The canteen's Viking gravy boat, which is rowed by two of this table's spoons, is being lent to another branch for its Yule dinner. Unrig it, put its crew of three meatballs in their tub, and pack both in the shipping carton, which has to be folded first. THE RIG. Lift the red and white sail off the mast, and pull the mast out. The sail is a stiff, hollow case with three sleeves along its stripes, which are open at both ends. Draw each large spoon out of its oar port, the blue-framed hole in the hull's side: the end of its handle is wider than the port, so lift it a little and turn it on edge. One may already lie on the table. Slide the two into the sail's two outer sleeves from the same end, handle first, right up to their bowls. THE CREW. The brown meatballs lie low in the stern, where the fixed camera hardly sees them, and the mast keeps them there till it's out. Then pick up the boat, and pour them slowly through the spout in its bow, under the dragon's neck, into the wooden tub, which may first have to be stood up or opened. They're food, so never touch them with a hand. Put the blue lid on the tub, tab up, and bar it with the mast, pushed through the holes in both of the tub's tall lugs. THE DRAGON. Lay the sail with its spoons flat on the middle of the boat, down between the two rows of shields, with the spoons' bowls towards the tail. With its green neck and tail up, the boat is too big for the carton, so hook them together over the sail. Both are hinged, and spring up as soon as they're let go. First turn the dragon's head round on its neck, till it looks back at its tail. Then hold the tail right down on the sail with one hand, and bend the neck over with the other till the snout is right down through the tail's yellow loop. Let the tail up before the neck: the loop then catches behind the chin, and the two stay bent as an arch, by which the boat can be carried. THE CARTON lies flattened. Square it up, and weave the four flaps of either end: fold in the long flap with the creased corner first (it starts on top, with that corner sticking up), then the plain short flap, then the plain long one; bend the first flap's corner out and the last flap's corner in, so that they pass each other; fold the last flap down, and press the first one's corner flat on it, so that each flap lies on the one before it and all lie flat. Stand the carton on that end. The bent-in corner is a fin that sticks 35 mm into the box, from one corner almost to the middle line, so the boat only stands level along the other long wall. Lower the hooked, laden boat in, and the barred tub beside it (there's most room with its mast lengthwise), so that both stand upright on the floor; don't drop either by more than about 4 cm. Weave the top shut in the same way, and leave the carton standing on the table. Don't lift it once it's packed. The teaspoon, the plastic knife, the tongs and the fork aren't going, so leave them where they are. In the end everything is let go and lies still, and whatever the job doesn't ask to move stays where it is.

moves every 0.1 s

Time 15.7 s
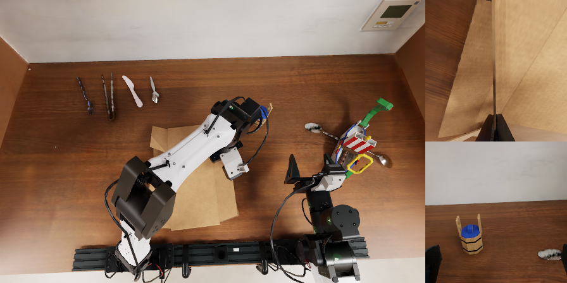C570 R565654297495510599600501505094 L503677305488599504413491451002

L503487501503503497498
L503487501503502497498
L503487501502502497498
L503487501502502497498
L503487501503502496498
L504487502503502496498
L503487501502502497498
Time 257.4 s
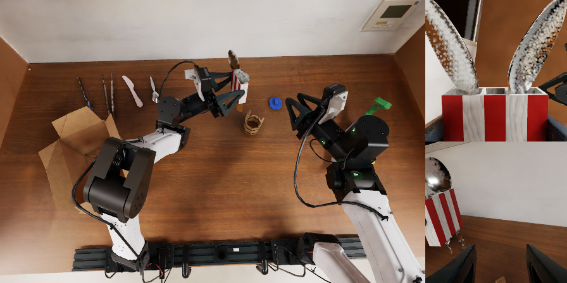C570 R550630328451516586587519546040 L516628340590471532527481406066

R526518501495530498500
R527518500495530497500
R527520499495531497500
R528519499495531497500
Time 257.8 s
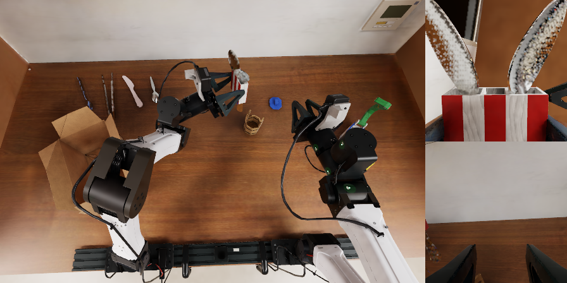C570 R556633326477519596597517520040 L516628340590471532527481406066

R529519498495531497500
R530519496495532497500
R530519495495532497500
R531519493495532497500
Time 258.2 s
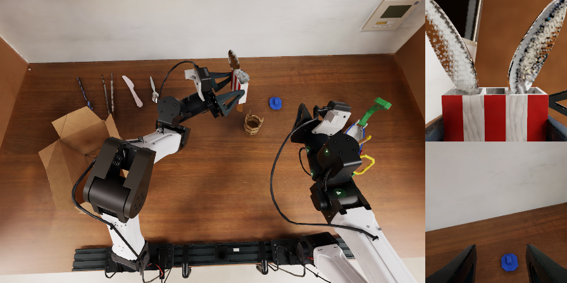C570 R563636325505521598599515492040 L516628340590471532527481406066

R531519493495532497500
R530521492495532497500
R529522492494532496500
R528521491495531496500
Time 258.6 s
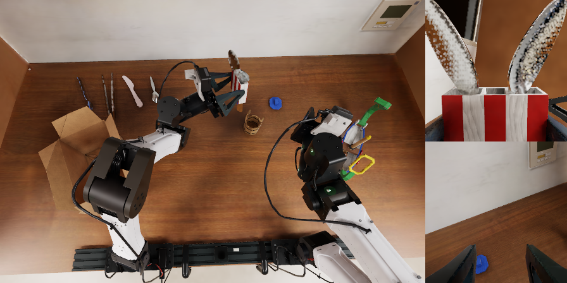C570 R571641322534524591592512463040 L516628340590471532527481406066

R527518490496531496500
R526514490497531496500
R525511490498531497500
R524505491499531497500
